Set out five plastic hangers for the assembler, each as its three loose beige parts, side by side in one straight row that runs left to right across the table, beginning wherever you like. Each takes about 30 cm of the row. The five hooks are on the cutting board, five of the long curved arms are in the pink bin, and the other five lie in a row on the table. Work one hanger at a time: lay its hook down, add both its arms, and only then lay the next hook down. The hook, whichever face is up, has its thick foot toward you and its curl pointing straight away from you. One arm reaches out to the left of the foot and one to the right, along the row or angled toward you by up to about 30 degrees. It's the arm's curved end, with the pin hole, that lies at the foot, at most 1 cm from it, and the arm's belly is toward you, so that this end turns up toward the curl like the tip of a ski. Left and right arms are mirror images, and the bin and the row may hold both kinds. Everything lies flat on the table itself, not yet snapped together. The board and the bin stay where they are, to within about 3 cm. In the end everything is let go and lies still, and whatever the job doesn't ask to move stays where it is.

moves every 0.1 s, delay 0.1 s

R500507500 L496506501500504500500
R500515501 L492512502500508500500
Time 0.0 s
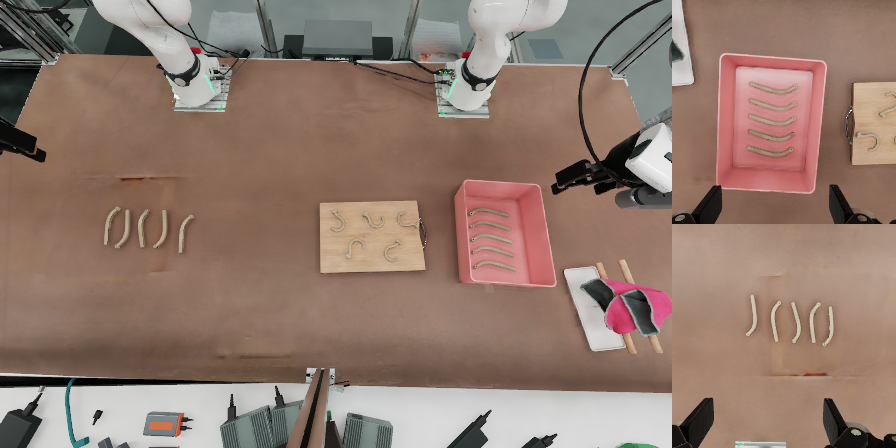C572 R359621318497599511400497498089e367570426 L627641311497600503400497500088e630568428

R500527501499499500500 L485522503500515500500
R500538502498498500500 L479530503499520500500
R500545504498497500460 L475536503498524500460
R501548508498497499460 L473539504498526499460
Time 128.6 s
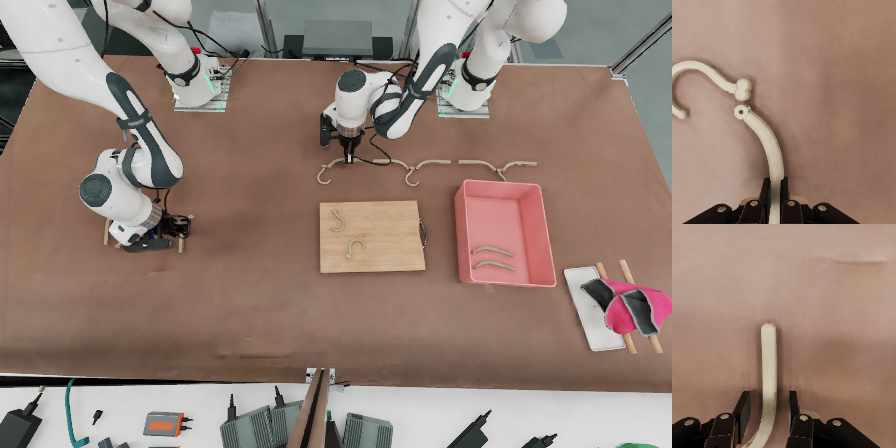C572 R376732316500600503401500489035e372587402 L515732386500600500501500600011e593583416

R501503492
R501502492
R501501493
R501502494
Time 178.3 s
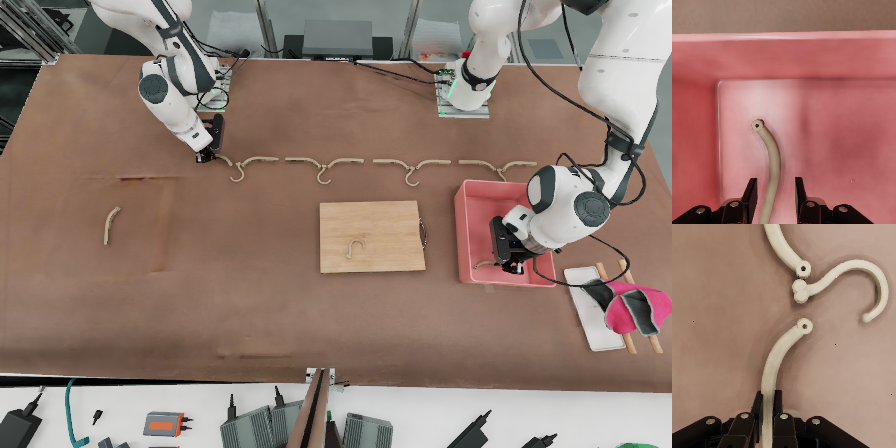C572 R394731388500600510497510401012e375566438 L628723292498600495507506600035e635590395

L499509498499503498500
L499506498499503498500
L498504498499503498500
L498502498498503499500
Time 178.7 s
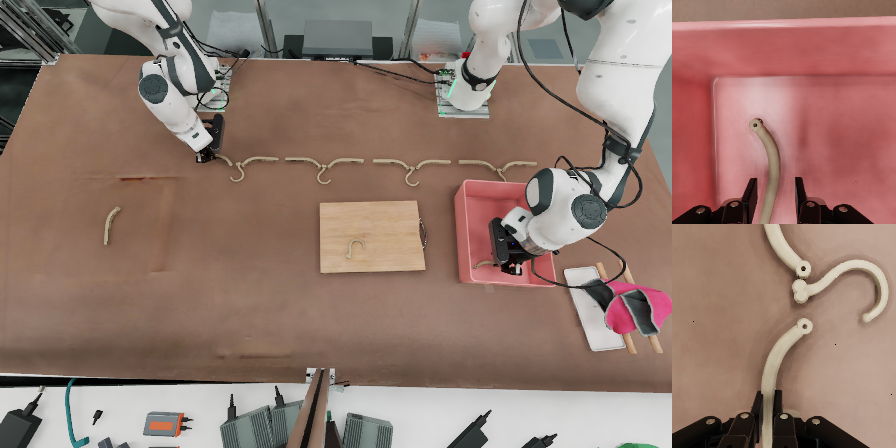C572 R394731388500600510497510401012e375566439 L629726292498600495508505600035e636591393

L498501498498503499500
L498501498499503499500
L498501500499503498500
L498501500
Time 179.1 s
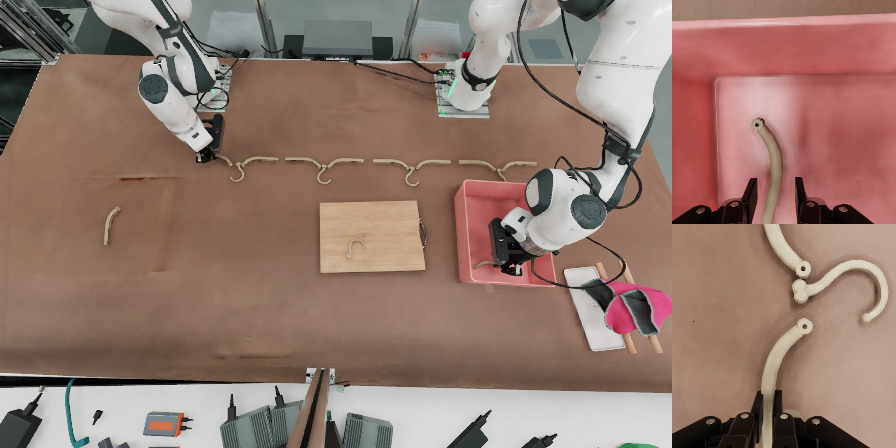C572 R394731388500600509497509401012e375566439 L629726291498600494508506599035e636591393

L497501500
L496500501
L496500501
L498500501
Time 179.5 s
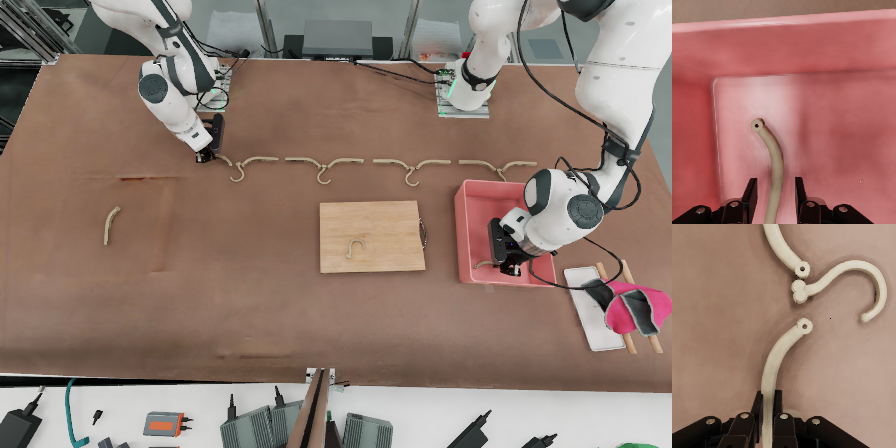C572 R394731388500600509497509400012e375566439 L628726291499600494511506599035e636591393

hold
hold
hold
hold
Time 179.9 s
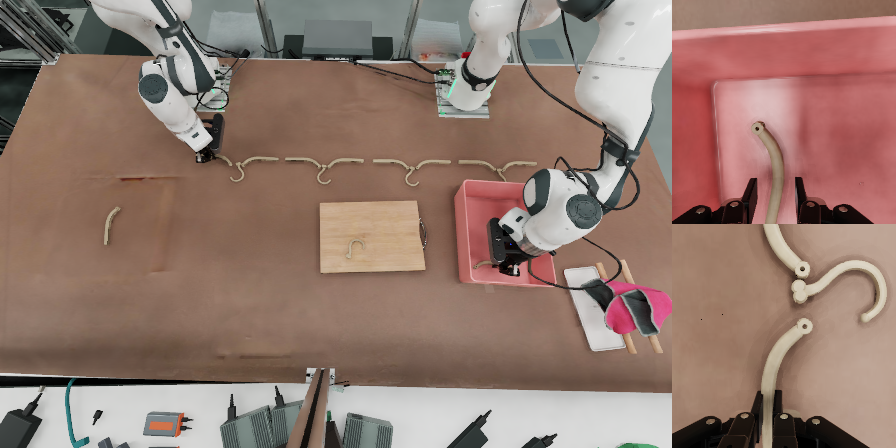C572 R394731388500600509497509400012e375566439 L628726291499600493511507599035e636591393

hold
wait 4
R502501502 L498503501500499501500
R505502503 L496506501
R507503504 L496509500
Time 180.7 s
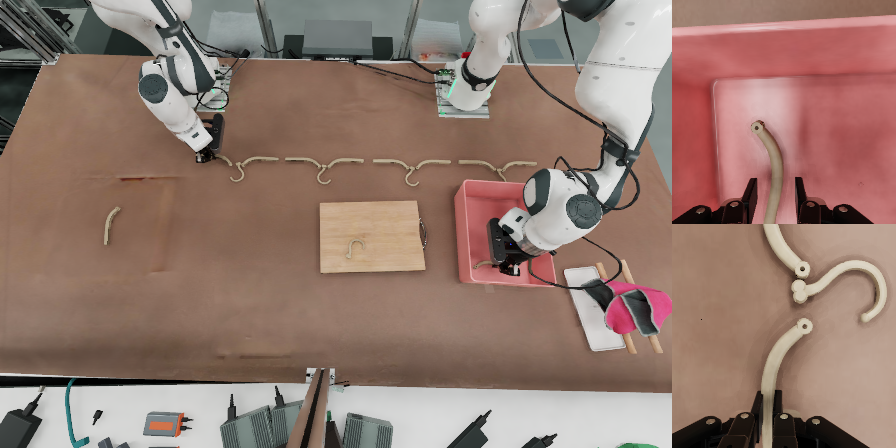C572 R394731388500600509497509400012e375566439 L628726291499600494510507599035e636591393

R508504505 L497511500500499500500
R508504505 L498508499
R507505504 L499508499
R507506504 L499507499
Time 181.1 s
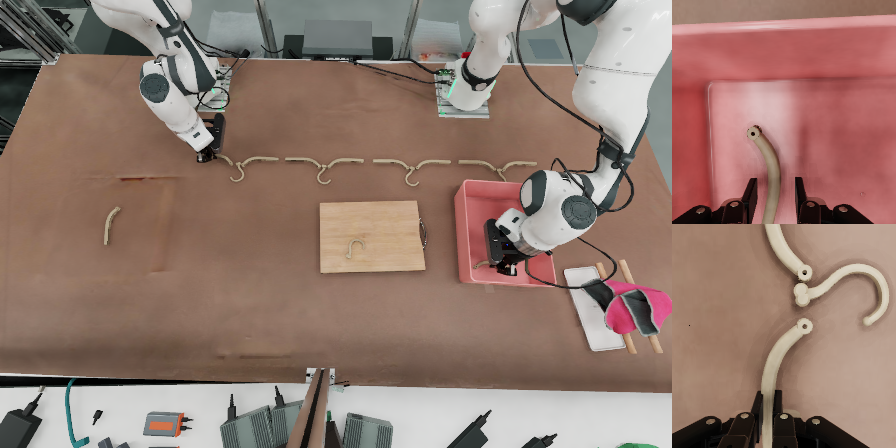C572 R395731389500600509497509400012e376566439 L627729292499600494509507599035e636592392

R506506503 L499506498
R506506503 L500507498
R506506503 L500506498
R506506503 L500505498
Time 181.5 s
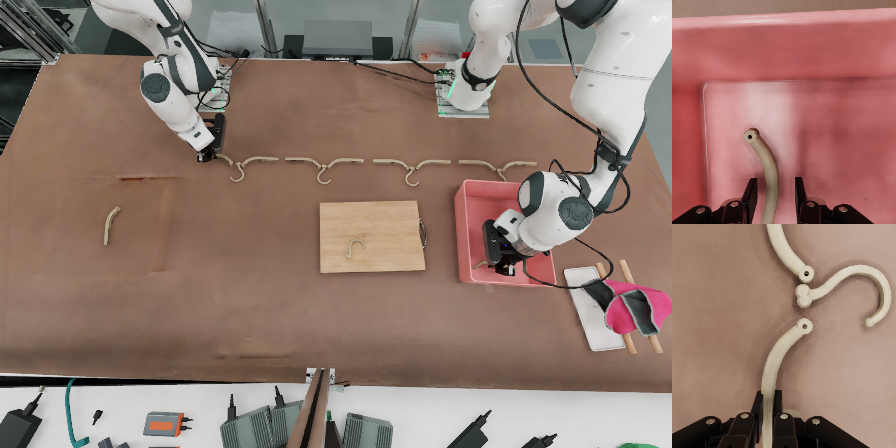C572 R395731389499600510497510401012e376566439 L627731292499600494509507599035e636593391

R506506502 L500503497
R505506502 L501501497
R504506500 L501500497
R502505500 L501500497
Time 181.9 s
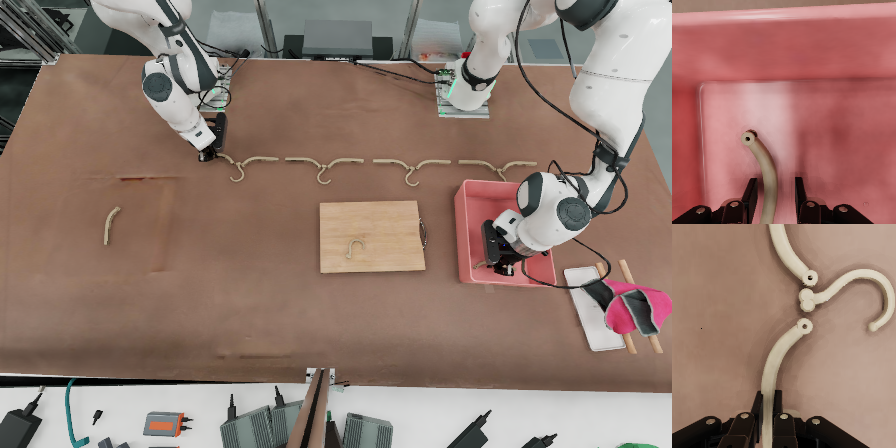C572 R396731390499600509497509400012e376566439 L627732292499600494509506599035e636594391

R501505499 L501500497
R501503499 L501500497
R501501499 L501500497
R500500498 L501500497
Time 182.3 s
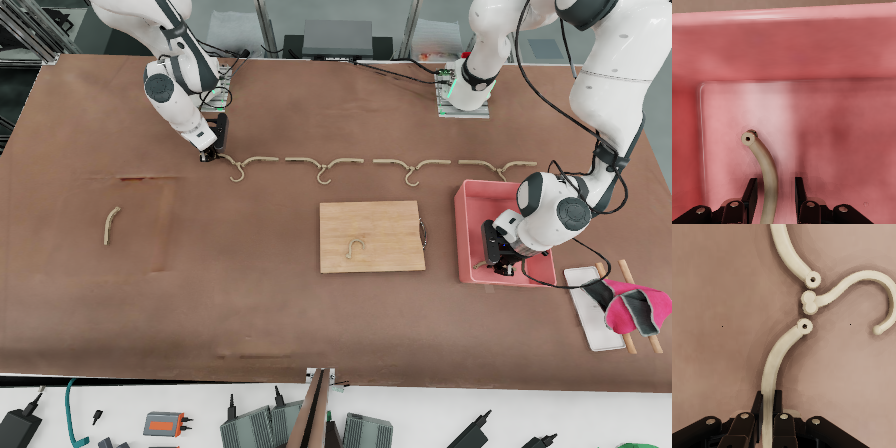C572 R396732390500600509497509400012e376567437 L627732292499600494509507599035e636594391

R500499497 L501500497
R500499497 L500500497
R500499497
R500499497
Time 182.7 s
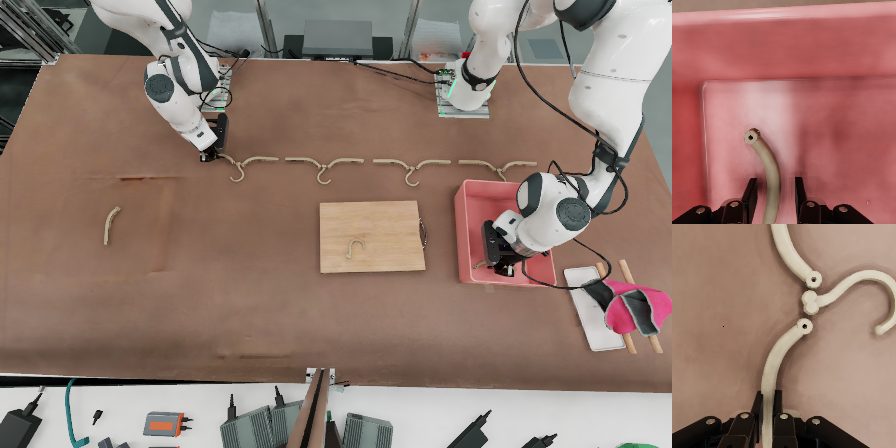C572 R396733390500600509497509400012e376567437 L627732291499600493509507599035e635594391

R500499498
hold
hold
hold
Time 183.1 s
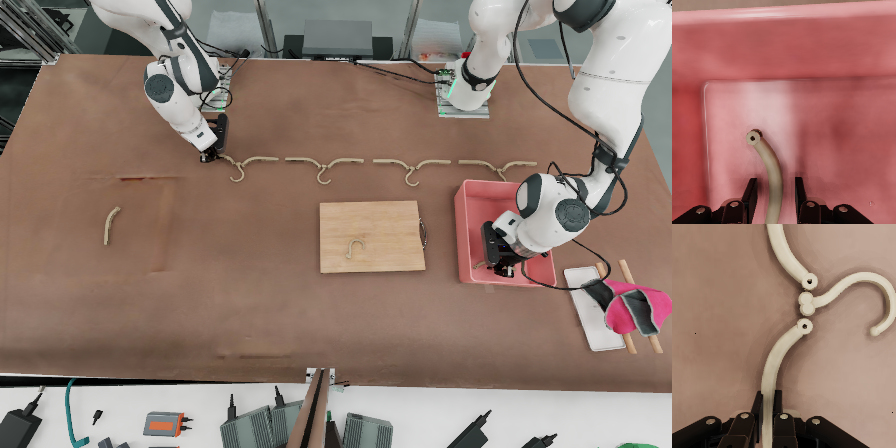C572 R396732389500600509497509400012e376567437 L627732291499600493509507599035e635594390

hold
R499500500501500500530
R499500500501500500530
R499499500501500500530
R499497501501500500520
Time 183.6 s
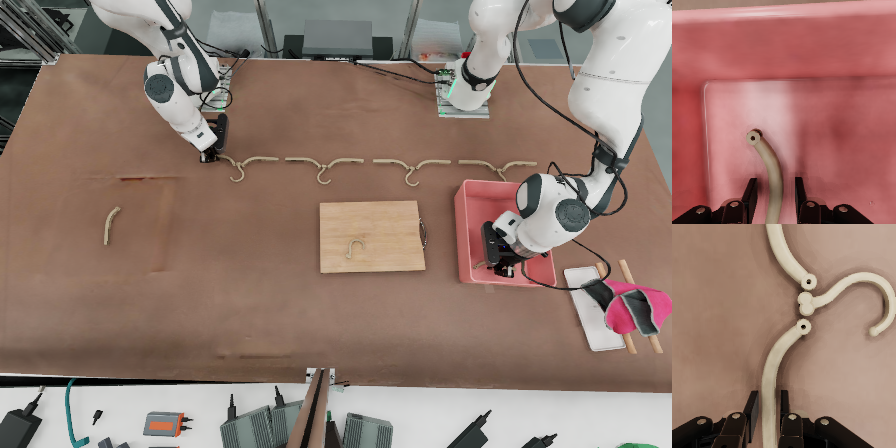C572 R397732389500600509497509400028e376567437 L627732291499600493509507599035e635594390

R499495501501500500508
R499492501
R502486498500498500500
R505480496
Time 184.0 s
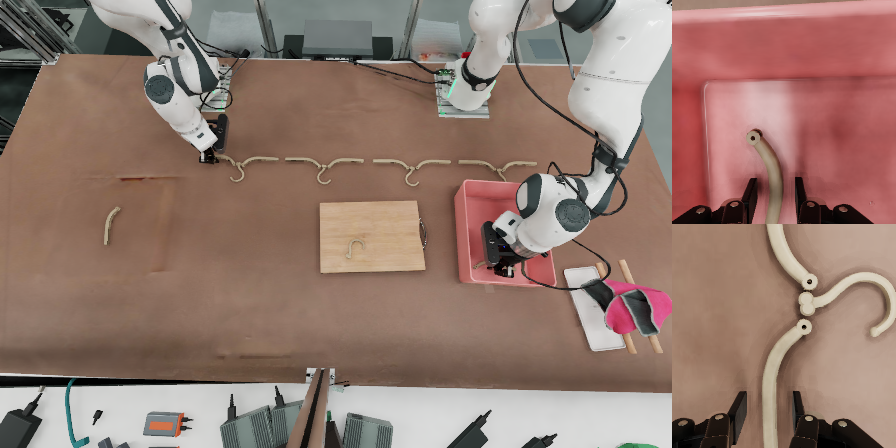C572 R397732389500599510497510401041e376567437 L627732291499600493509507599035e635594390

R513473490499494501500
R521468486498490501500
R531469481497486502490
R536474478497484503490
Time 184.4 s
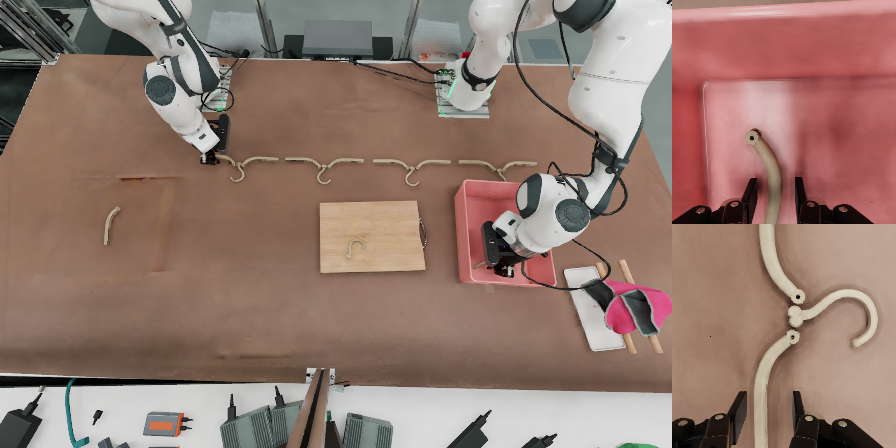C572 R400728386498599511501511401041e376566439 L627732291499600493509507599035e635594390

R538482477497484503491
R540488476498484504500
R541495476499484504500
R543501475500484504500
